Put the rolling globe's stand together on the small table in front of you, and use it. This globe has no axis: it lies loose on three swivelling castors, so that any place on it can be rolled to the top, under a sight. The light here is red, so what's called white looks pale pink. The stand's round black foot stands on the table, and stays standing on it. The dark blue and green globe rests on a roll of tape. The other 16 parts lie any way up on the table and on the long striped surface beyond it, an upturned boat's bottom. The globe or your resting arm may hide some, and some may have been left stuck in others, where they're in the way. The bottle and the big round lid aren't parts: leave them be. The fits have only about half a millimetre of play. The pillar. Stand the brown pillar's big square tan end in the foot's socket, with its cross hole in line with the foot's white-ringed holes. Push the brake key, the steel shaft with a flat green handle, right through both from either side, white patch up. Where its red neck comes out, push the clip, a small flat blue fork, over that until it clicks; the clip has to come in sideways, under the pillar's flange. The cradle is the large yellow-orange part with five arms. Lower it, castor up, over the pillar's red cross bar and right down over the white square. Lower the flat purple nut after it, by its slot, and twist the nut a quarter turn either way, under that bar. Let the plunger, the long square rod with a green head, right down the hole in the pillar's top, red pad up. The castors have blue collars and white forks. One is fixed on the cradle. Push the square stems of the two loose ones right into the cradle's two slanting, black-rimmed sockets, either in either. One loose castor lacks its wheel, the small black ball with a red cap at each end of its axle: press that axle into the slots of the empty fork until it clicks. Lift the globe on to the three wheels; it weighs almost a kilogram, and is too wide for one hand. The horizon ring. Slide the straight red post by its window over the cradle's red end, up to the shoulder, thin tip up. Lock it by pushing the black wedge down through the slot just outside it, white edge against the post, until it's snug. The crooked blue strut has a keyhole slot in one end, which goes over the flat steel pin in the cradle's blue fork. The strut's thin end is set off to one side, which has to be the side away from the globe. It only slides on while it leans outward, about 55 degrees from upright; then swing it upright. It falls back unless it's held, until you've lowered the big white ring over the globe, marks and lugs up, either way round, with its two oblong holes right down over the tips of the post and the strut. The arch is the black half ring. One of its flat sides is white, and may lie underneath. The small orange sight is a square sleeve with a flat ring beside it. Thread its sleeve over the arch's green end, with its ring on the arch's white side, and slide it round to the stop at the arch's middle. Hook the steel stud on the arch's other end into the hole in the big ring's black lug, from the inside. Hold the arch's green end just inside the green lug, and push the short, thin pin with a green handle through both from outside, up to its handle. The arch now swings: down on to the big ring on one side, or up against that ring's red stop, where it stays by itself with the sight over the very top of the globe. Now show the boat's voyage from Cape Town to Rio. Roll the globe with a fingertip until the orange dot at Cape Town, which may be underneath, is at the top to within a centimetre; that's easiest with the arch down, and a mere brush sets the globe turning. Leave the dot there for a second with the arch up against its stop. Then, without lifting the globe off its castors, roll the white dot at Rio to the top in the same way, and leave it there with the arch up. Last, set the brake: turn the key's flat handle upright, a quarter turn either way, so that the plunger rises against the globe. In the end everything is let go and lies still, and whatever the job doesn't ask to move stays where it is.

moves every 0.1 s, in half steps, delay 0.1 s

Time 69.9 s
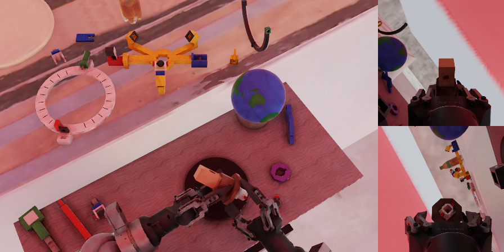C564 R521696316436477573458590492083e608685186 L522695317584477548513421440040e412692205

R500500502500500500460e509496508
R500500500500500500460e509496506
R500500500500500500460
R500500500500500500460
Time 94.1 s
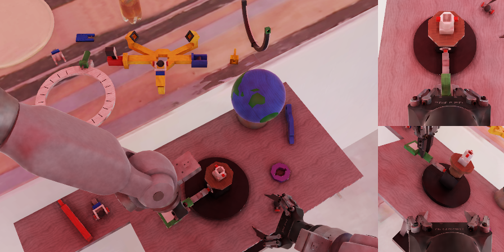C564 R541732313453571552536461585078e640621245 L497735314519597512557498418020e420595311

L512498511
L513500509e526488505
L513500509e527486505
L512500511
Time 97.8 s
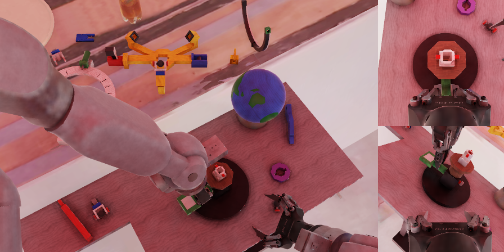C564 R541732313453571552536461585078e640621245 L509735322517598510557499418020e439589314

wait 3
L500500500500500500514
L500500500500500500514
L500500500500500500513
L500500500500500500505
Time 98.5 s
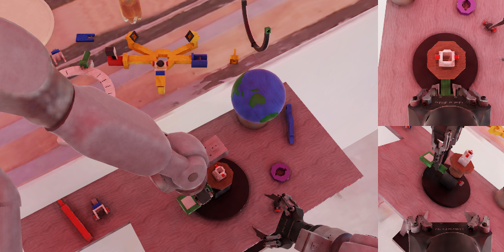C564 R541732313453571552536461585078e640621245 L509735322517598510557499418030e439589314

hold
hold
hold
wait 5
R499482506513490496460 L494472499
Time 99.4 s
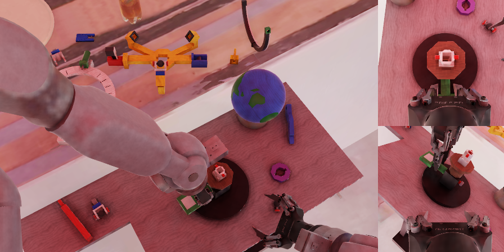C564 R541732313453571552536461585078e640621245 L509735322517598510557499418033e439588313

R497466514524482494460 L491444496
R498450522534476492460 L484412499500498498500
R497440526540470492474 L479396504500496498500
R499434526545466490485e514490460 L474386519502494498500e459412439
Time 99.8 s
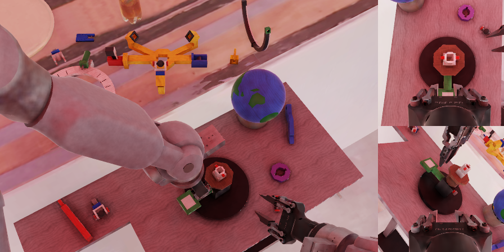C564 R540724316448562558521444580034e641619242 L506722323517598511559499419033e434579308

R500430531547464491493e512494458 L474388528502492498500e468410433
R501430535547466491500 L459402545504488499537
R503428537549466489500 L450416556506484499537
R503428535549466489500 L437438571507478497527e469458451
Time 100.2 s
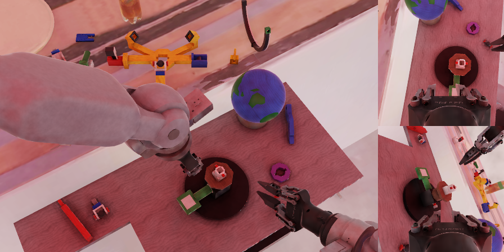C564 R538709321435546561497419558023e643616236 L500701331517597515564500423052e425565297

R504432533549464489500 L432452589507476495508e480464457
R503432535549464489500e502502490 L419474600509474498500
R505432538547466489500e501506494 L419488602509472498500
R505428540549466489500 L419498600509472496500
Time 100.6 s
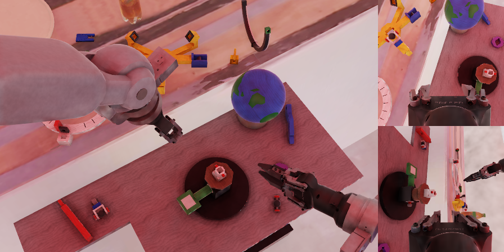C564 R537697326423532555481406528023e643615234 L488693345517596522575502433069e420559289

R503428539549466489500 L419500602509472496500e498502502
R500428541549464489500 L419500602509472496500e511500506
R499428538549464489500 L417496604509472498500
R501436537543470490500e490502531 L417500604509472498500
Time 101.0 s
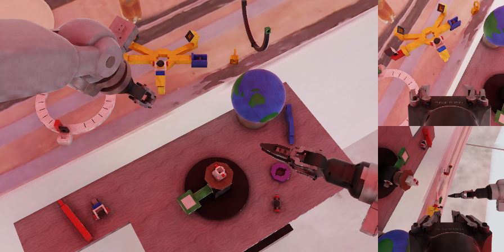C564 R536681332411519540472406482023e642614239 L470692368515594531587502451069e417561290

R502444533536474491500e491506527 L417502604509472496500
R501458525527480495500 L417500604509472496500
R500468520521484496500 L417498604509472496500e506526524
R500486510511492496500 L417500604509472496500e509530528
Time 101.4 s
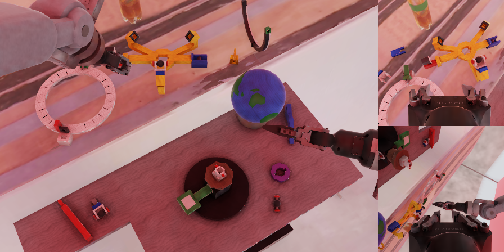C564 R536671337406516529472414457023e640614244 L456692385511592538594502467069e415566293

R500494508 L415504604511472498500
L417516602509472498500
L417526600509472498500
L428536586507476497500
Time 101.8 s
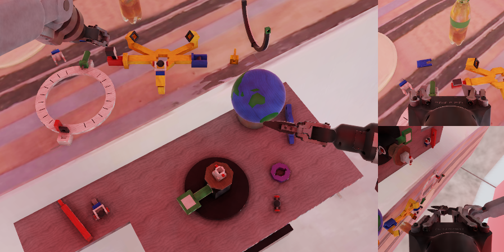C564 R536669338405516527473416453023e640613245 L439695408505589546599500488069e417575301

L439544574507482497500e490576533
L457540553506488499500e485568524
L466536536504488499500
L486516520502494498500
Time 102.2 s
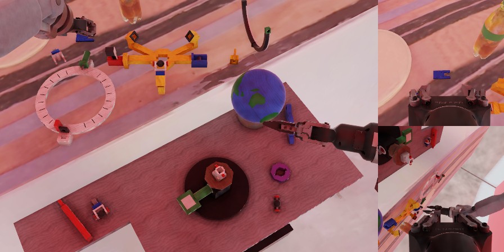C564 R536669338405516527473416452023e640613245 L429703420501587550600499500069e416588307

L493506507
hold
hold
hold
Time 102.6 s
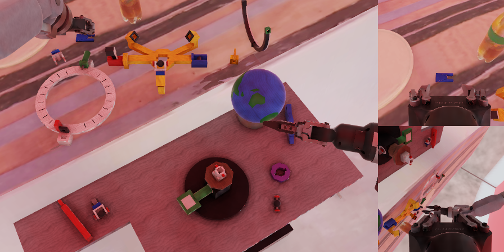C564 R536669338405516527472416452023e640613246 L427704422500586550600498502069e417591308

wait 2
L498524508496500501500
L499542518493500503500
L499534516
L497522518e500536510
L499522518e498538508
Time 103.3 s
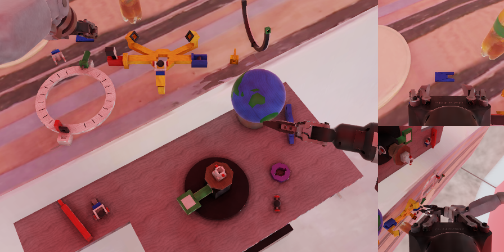C564 R536669338405516527473416452023e640613246 L427711424499588547600500502069e420596311

L495528513498498502500
L495520513
L502510513
L498510508
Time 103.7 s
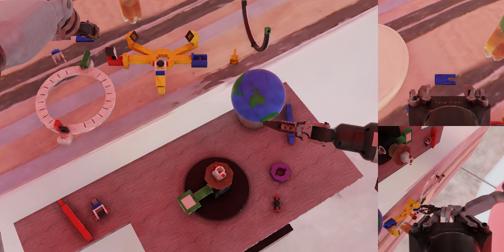C564 R536669338405516527473416452023e640613246 L427716427498588547600501502069e421603313

L501510506
L503512507e498522502
L503512507e496524501
L497512507
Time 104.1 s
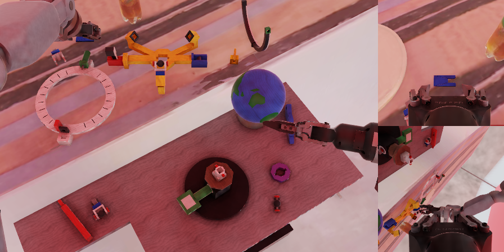C564 R536669338405516527472416452023e640613246 L427718428499588547600501502069e422606314

L495506505500500500460
L500502502500500500460
L502498500500500500460
L502500500500500500460
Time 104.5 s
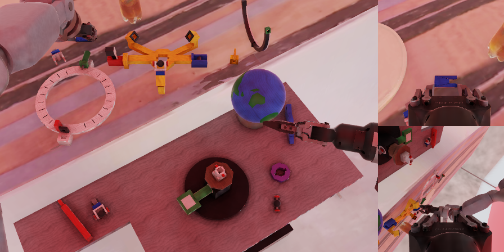C564 R536669338405516527472416452023e640613246 L427719429499588547600500502050e422608314

L502500500500500500460
L502500500500500500460
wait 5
L501472496
L501444494
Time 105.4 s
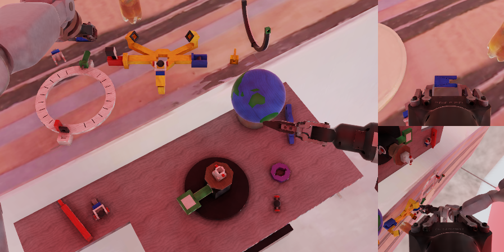C564 R536669338405516527472417452023e640613246 L427719429499588547600501502050e421607314

L513430484502510500490
L524438470504520503490
L549448448505534505490
L569452436509546508490
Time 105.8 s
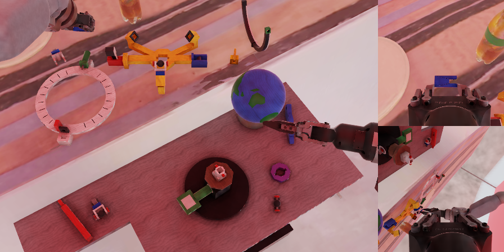C564 R536669338405516527472417452023e640613246 L430705426501587550600503492050e417595309

L584454423509554508490
L588454415508558510490
L587448417510558510490e481426449
L588446415511558508490e487432451
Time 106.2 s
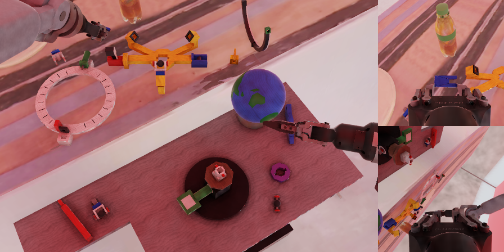C564 R536669338405516527472417452023e640613246 L445693413514583554589513457050e410581300

L586448415510558510490
L585448417510558510490
L585450417510560510490
L585452417510560510490
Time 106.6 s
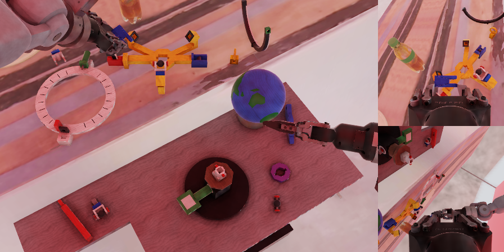C564 R536669338405516527472417452023e640613246 L462681398530580552562525426050e408569291

L588462415510562510490e488474467
L590468414512564511490e489482473
L593480412512564511490
L593486412512564511490
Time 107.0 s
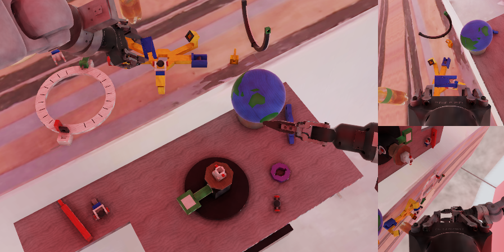C564 R536669338405516527472417452023e640613246 L479673383545579542522536409050e407563285

L591498412512564511490
L588504413512564511490
L589508411512564512490
L588510413512564512490e525498517
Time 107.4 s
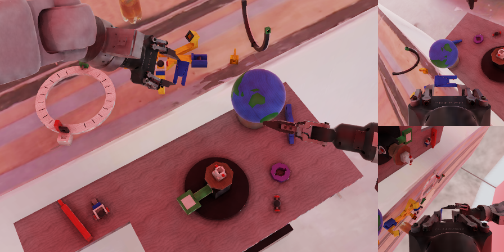C564 R536669338405516527472417452023e640613246 L497672366554579527477546414050e412560285

L588510413512564512490e529502520
L588510415512562511490
L578508422510556510490
L569508430508550510490
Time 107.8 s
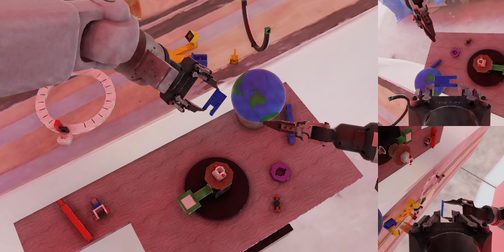C564 R536669338405516527472417452023e640613246 L514673350556582511439549438050e419559288

L551506449507538507490
L537504465507528505490
L516502483504514503490
L508500491e495506505
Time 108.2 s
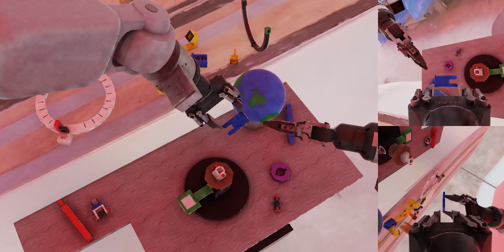C564 R536669338405516527472417452023e640613246 L523674341553585502424548457050e427557291

Le491508504
hold
hold
hold
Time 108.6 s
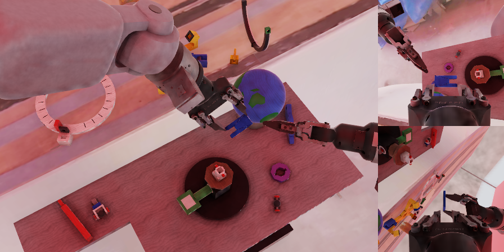C564 R536669338405516527472417452023e639613246 L524674340553585501423548458050e426558291

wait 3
R485504505498500500500
R471508511496502499500
R467508510
R473508505496500499500
R483506503
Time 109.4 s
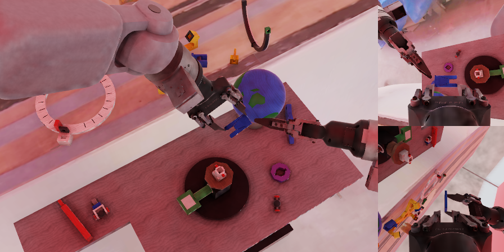C564 R532670340405517527471416454023e638613248 L524674340553585501423548458050e426558291

R484502501
R485502501
R485502501
R487504502
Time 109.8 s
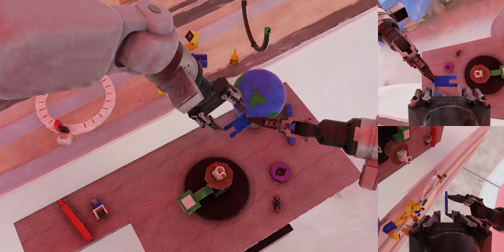C564 R529671341405518527471416455023e637613251 L524674340553585501423548458050e426558291

R487504502
R487502502
R489502502
R494500501500500500477
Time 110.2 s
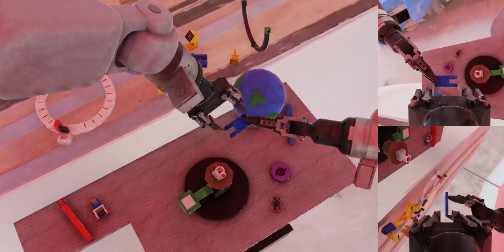C564 R527672342405518527471416455023e637613252 L524674340553585501423548458050e426558291

R496502499500500500477
R498500498500500502486e503510496
R500502498500500500495e503510496
R500502498500500500495
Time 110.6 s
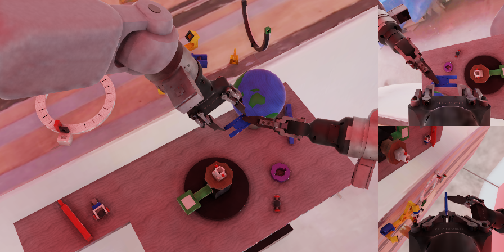C564 R526672342405518527471416455005e636614253 L524674340553585501423548458050e426558291

R500502498500500500495
hold
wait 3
L500500500500500500515
L500500500500500500515
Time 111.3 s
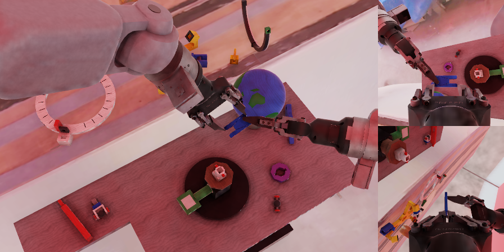C564 R526672342405518527471416455005e637615252 L524674340553585501423548458050e426558291

L500500500500500500513
hold
hold
hold
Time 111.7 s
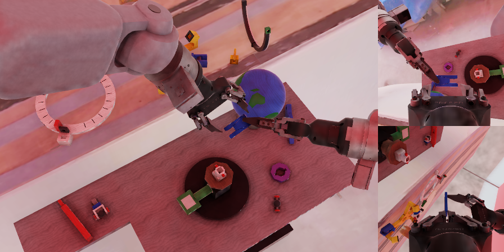C564 R526672342405518527471416455005e637615252 L524674340553585501423548458063e426558291

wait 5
R502496498493506503495 L486480499
R503492496487510506495 L474460499
R504484489475518511495 L469464500
R505478485466524516495 L472480499498500500500
R507474477459530521495 L474512499494498501500
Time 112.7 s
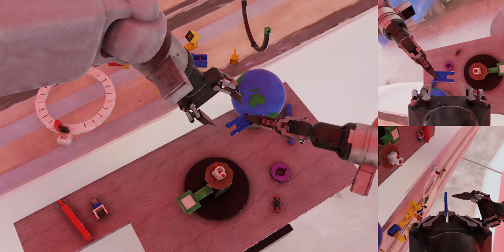C564 R527670342407517533472410466005e638615249 L520668341553585501423549458063e422556287

R505472474455534522495 L479532504493496503500
R503470472453536523495 L476562508491492504500
R503468472451536523495e518512426 L475578511489492504500
R504476470451536523495e516516430 L471600513487490504500e498554551
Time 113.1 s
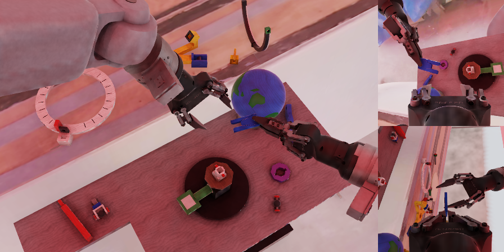C564 R530665338417518553485402510005e643614234 L515676342552586498424545453063e421560291

R503480472452536525495 L471608515487490504500e499564555
R501502472452536525495 L470612517485488505500
R501516474453536523495 L470612519485488505500
R501542472453534523495 L470612521487488506500
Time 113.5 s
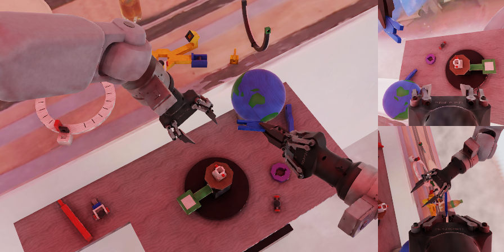C564 R533665334431526567511411545005e645616224 L509697344549587493426538444063e423572301

R501562474453534521495 L468612518487488506500
R505592476453534521495 L472598517487490504500e505574538
R501608476455532522495e495542524 L475588515489492502500e500572533
R503626476455532520495e495554527 L483564515494494501500
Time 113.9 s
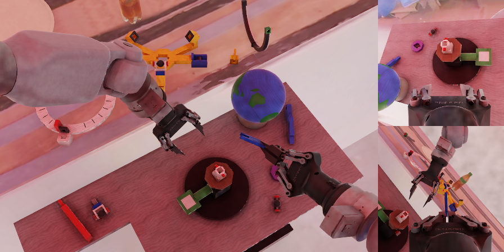C564 R535679331444540573538435565005e645619225 L503719347547587489430529435063e426585309

R502624480455532520495 L488548512496494501500
R504628480455530520495 L497522507
R507628485457530520495 L500508502
R509624485460530519495e485564524
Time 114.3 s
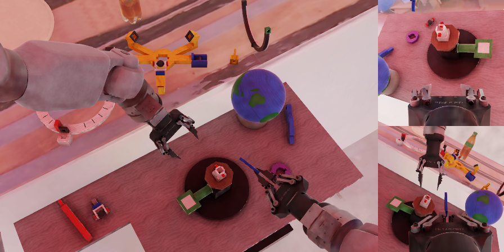C564 R536701327453553570560461570005e644627231 L501727348547587488432527432063e426592312

R507618487462530517495e483570515
R502602488467526514495
R496586491471522513495
R484558497482514509495
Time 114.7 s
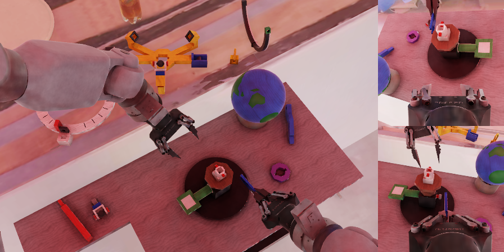C564 R537724323459566563577489563005e641639235 L501727349547587488432527432063e426592312

R474538499489510506495
R471518501495504503495
R473506501e488526510
R485502501e494518501
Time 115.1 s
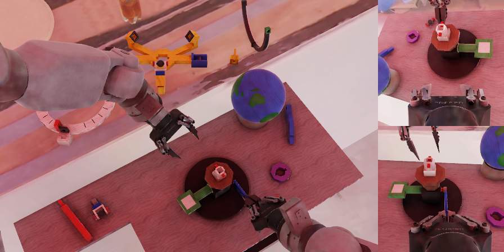C564 R533733322461571559582498557005e637645240 L501727349547587488432527432063e426592312

R494502501
hold
R499498504
R499498504
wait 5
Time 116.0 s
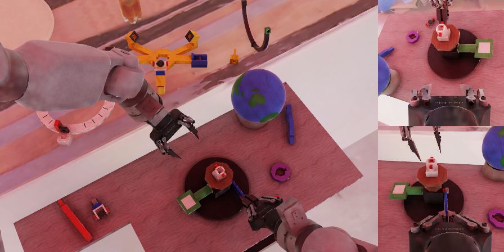C564 R532733322461571559582498557005e637647240 L501727349547587488432527432063e426592312

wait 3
R494500501498502502495
R491500502499502504495
R491500504
R495502505
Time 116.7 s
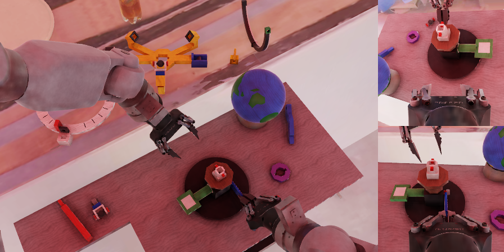C564 R530733323460570559582499557005e636647241 L501727349547587488432527432063e426592312

R495500507
R497500507
R499500506
R499498506
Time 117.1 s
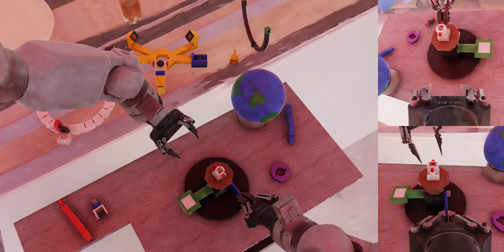C564 R529733324460570559582500557005e636648242 L501727349547587488432527432063e426592312

R499498506
R498498508
R496498509
R496498511
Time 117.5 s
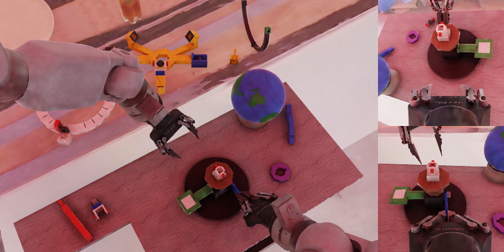C564 R529733325460570559582500557006e635648243 L501727349547587488432527432063e426592312

R496498509
R496498511
R494498511
R496496511
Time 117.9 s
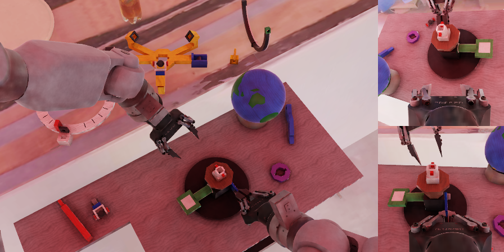C564 R528733326460570559582500557006e634649244 L501727349547587488432527432063e426592312

R496498509
R494498511
R496498511
R498498508
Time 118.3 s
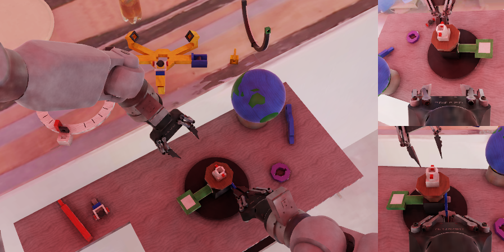C564 R527734328460570559582500557006e633650245 L501727349547587488432527432063e426592312

R499496504
R500500500
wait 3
R500500500500500500514
R500500500500500500514
R500500500500500500512
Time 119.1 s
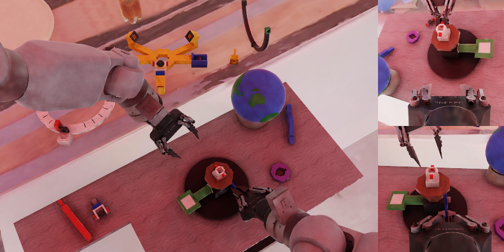C564 R527734328460570559582500557007e633650246 L501727349547587488432527432063e426592312

hold
hold
hold
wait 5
R509482485 L490488500499486494472
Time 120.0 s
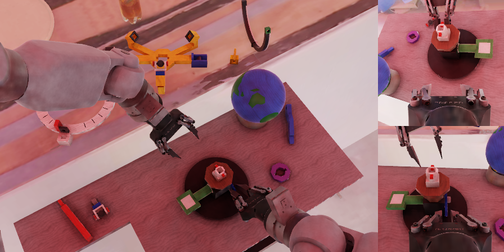C564 R527734328460570559582500557018e634649245 L501727349547587488432527432063e425592311

R520466471 L480478500501472486472
R519454455499506506500 L460470496500458478480
R510452447499512514500 L456464487499450473495
R491458439499520524500 L452460487499444471500
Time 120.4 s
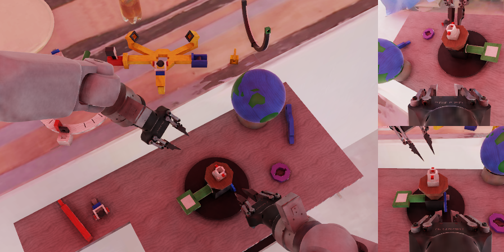C564 R530727322460569560584502554018e637646239 L496721351559581502453536419036e412591305

R482468437498526530500 L456456483500444469500
R471470427497530538500e504526436 L456460485500444467500e378536405
R470470423496534542500e500534435 L460460488500444467500e387550401
R472474425495532538500 L468466496500442467500
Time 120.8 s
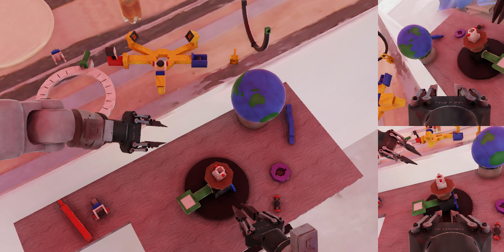C564 R526719311458559569590523536018e639648228 L486712352569566531499543410036e388595289

R472476433495528534500 L477466502500444467500
R477482449497520526500 L484478507500444467500
R482490458496514520500 L487484516500444467500
R490494478498508510500 L497490524500444467500
